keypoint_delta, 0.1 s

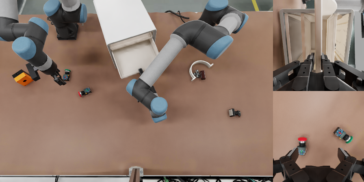R -445 757 360, 1 100 1, -54 -1 84, 85. L 12 781 400, -34 -2 94, -3 -100 -3, 14. Camera 938, -2 94 34, 100 2 0

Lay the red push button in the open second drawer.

R562562477492499493508500502 L500500500500513501500486500
